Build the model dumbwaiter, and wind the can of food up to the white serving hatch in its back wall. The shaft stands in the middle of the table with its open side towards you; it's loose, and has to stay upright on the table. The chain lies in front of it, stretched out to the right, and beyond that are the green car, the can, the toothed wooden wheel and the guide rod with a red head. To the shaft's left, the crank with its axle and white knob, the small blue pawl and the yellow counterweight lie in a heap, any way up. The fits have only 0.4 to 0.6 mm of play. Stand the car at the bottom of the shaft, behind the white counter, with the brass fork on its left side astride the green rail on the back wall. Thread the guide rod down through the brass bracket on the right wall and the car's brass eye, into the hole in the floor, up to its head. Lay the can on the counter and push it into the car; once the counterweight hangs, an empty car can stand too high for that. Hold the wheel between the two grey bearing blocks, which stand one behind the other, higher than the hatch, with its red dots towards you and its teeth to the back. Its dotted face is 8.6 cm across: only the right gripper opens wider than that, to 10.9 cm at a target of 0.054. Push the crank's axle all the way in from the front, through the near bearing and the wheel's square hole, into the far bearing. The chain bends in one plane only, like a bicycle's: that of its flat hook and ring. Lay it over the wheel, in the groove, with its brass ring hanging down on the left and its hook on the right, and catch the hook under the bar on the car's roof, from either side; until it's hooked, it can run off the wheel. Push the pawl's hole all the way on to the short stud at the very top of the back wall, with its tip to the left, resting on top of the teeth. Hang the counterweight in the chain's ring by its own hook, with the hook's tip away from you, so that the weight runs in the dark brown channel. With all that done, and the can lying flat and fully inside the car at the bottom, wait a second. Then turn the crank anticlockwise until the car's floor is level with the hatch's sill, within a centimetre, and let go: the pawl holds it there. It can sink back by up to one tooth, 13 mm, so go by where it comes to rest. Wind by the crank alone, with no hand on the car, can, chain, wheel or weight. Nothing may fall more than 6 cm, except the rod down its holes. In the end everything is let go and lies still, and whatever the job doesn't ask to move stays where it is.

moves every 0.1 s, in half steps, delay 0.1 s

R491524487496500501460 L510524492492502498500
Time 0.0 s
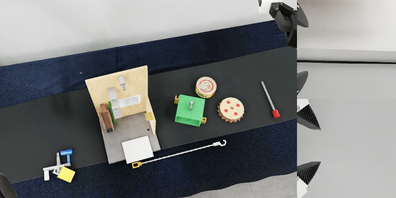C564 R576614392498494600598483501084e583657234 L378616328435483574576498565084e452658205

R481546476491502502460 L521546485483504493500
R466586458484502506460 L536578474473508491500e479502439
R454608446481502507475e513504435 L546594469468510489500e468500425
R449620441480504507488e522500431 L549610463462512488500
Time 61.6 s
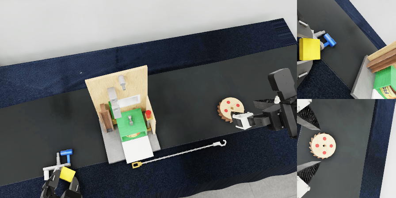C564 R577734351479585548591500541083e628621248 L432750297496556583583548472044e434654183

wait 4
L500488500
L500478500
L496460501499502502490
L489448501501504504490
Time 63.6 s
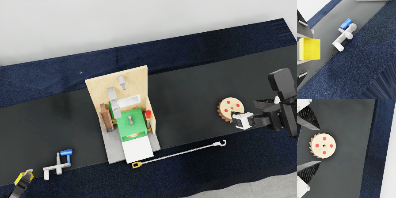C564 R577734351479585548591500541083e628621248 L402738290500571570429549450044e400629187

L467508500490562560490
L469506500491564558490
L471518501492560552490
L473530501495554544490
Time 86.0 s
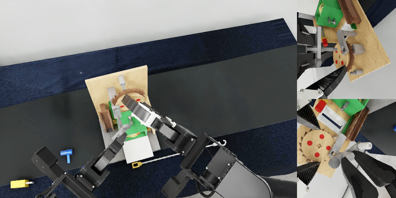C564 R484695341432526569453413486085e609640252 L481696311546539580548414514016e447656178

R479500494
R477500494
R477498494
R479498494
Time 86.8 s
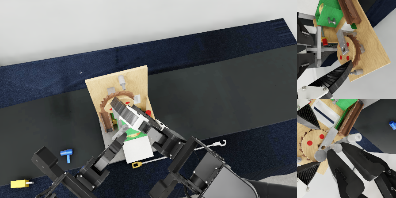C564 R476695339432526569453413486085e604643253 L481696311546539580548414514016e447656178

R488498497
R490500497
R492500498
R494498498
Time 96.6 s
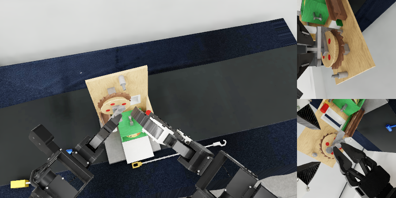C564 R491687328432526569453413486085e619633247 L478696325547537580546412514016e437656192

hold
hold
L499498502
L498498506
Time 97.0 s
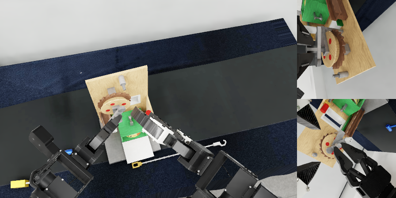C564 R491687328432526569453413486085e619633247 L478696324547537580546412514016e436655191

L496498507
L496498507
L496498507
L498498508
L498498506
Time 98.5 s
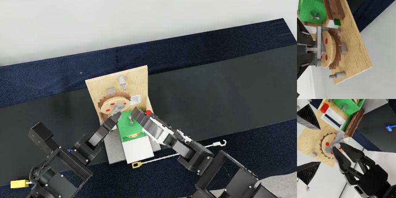C564 R491687328432526569453413486085e619633247 L477696327547537580545412513016e435655194

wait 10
R500500500500500500490 L499500504501500498514
L499500504501500498512
R500500500500500500460 L499500502500500500510
R500500500500500500460 L503506495
R500500500500500500460 L503506495
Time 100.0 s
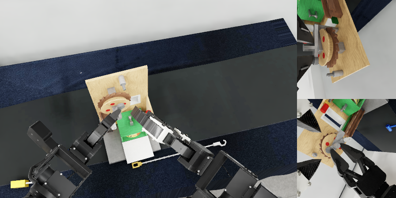C564 R491687328432526569453413486063e619633247 L477695328547535581545411513026e435655194

R500500500500500500469 L503506497
R500500500500500500481 L501506496
R500500500500500500490 L501504496
hold
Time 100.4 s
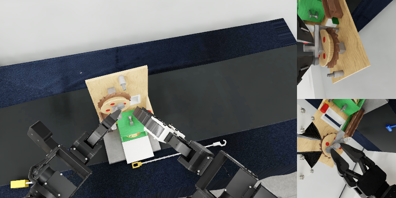C564 R491687328432526569453413486026e619633247 L477695327547536581545411513026e435655194

hold
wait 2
R523520498485508494500 L495496488
R546538498472516488500 L487490478
R576554495455526482500 L473482462
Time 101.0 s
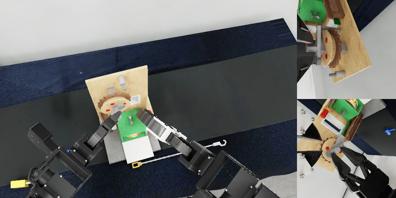C564 R495691328436533569449414495025e620632247 L477695326548536580545411513026e434655192

R597570495440536476500 L466476450
R602568496441542474500 L455486451510512523500
R599562501445544475500 L450494456522526543500
R595566500445546473500 L444500469531536556500
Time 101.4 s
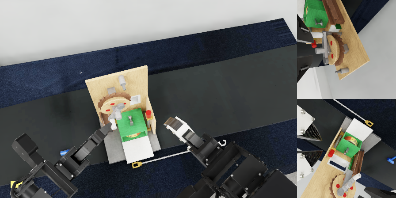C564 R517708326466572560439434545025e620630250 L469692316549537579555416505026e427650184

R594564504448548472500 L447508475534542561500
R595566509452550469500 L449510480537544562500
R599570510455552465500 L447510482540544560500
R591572510462548465500e407526554 L450514478538544558500
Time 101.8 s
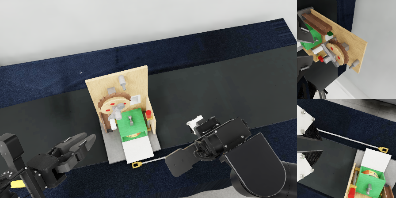C564 R542727323508596527456479587025e606637260 L457694310557540572581458459026e411640184

R585574508466544466500 L447512480541544556500
R554562508480526480500 L459510485532536544500
R526546513496508493500 L466510489523526531500
R509524504 L482502497513512514500
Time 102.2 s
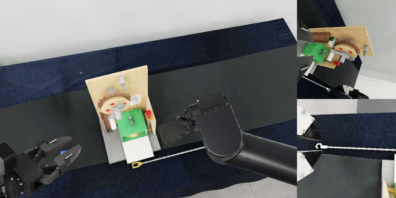C564 R554739325526596509472499596025e593640266 L448696306562542566573498432026e405635185

R502508499 L491502502
R498502499
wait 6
R504520501499502502500
R510536503
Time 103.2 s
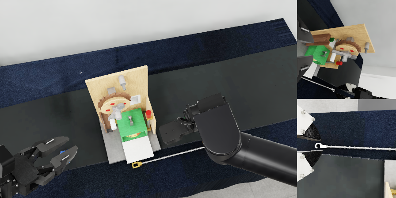C564 R554742325526596509472498596025e592641265 L447696306562542566573499432026e405635185

R513528499
R510522501
R507522504498502499500
R508522500
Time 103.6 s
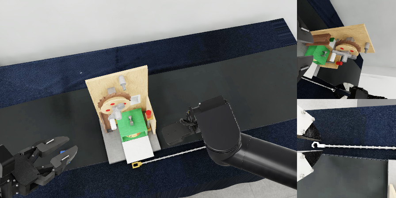C564 R556747325526596508473500596025e591642265 L447696306562542566573499432026e405635185

R504512501
R504510501
R504512501
R506514500
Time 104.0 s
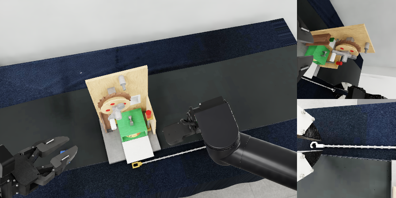C564 R557750326526596507474500597025e590642264 L447696306562542566573499432026e405635185

R504510499
R502506501
R500506500
R500506500
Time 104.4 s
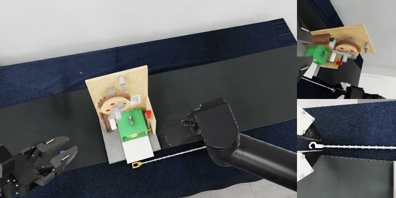C564 R558752326526596507474500597025e590643264 L447696306562542566573499432026e405635185

R500506500
R500504500
hold
hold
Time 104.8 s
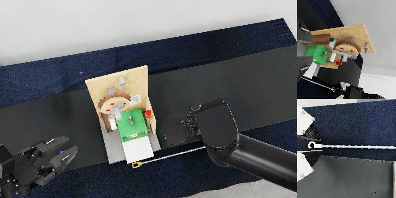C564 R558753326526596507474500597025e589643264 L447696306562542566573499432026e405635185

hold
R500500500500500500475
R500500500500500500475
R500500500500500500482
R500500500500500500491
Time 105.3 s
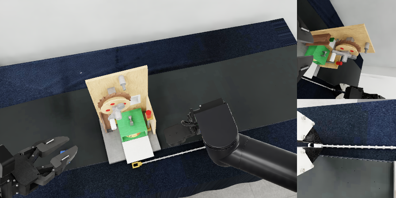C564 R558753326526596507474500597009e589643264 L447696306562542566573499432026e405635185

R500500500500500500491
R500500500500500500491
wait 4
R504498501
R508496502501500498491
R523492506505500497491
R534488511507500498491
R557490513513500499491
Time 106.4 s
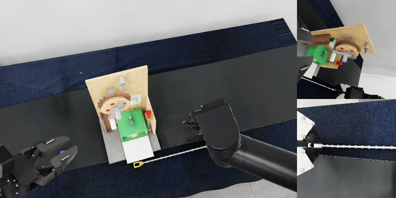C564 R561752327527596509474498596010e593642262 L447696306562542566573499432026e405635185

R568490518518500503491
R568490516526500505491
R559488518535500507491
R535490509543498509491
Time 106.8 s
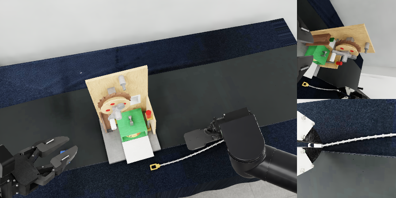C564 R573749333523593529474477594010e604641254 L447696306562542566573499432026e405635185

R522490502545500510491
R507486496543500511491
R504480501544500514491
R501472504546500514491
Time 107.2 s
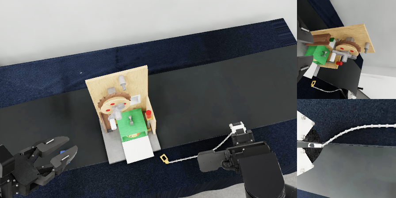C564 R574744337515578561476443579010e612643238 L447696306562542566573499432026e405635185

R500468500544500514491
R488460497541500515491
R486454498541502515491
R479436494542504520491
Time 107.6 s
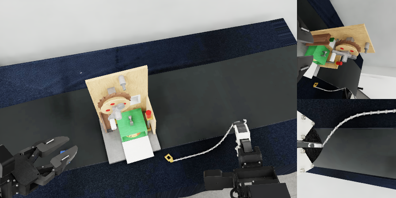C564 R571733339507554584483418554010e612645223 L447696306562542566573499432026e405635185

R477426486541506523491
R468410479536506526491
R462402473532506529491
R447398475524500533491
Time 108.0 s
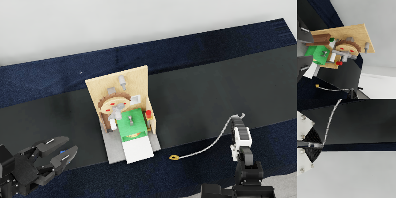C564 R564714336502529596502404529010e610645210 L447696306562542566573499432026e405635185

R436406475518494534491
R423412479510488534491
R413422479501482533491
R403424483497478534491
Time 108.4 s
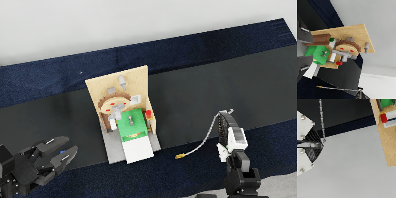C564 R548697331488521597524406523010e613642204 L447696306562542566573499432026e405635185

R401430484493476533491
R399430483491476533491
R398428485492476531491
R398428485492476531491
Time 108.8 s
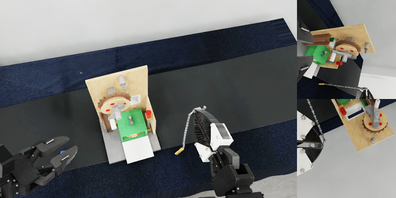C564 R526684327466522592541416535010e617639205 L447696306562542566573499432026e405635185

R398430485491476533491
R396438487490480530491
R394450486489484526491
R391466483488490522491
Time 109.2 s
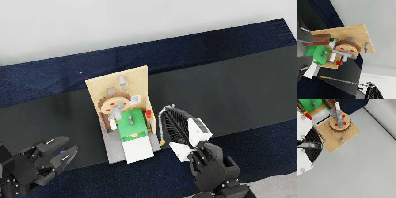C564 R505675323449521583551430549010e614641207 L447696306562542566573499432026e405635185

R394476484489492520491
R393486482489494518491
R395496481490496516491
R393500482488498515491
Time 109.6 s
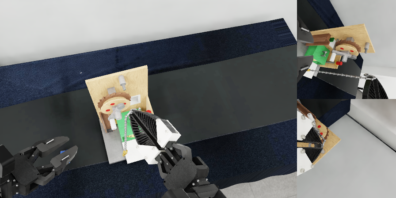C564 R484673319443522579557441557010e601650208 L447696306562542566573499432026e405635185

R393498488488500513491
R415494517491504510491
R435494543494508507491e422528543
R460494564499512504491e436522555
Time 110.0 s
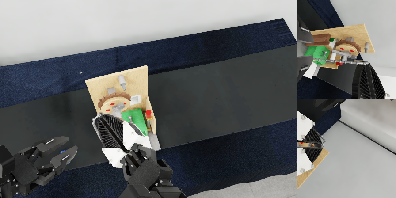C564 R468675321445525579563450560010e584657211 L447696306562542566573499432026e405635185

R469490568501512502491
R489492563502516501491
R502492556502520501491
R510494534502516501491e481502532
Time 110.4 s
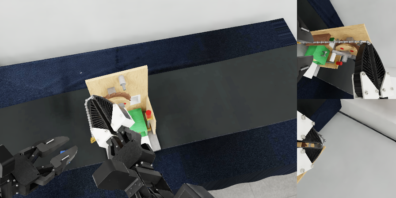C564 R465674332452524584569450553010e574659217 L447696306562542566573499432026e405635185

R511496513502510501491e504500532
R505494503
R499492502
R499494502
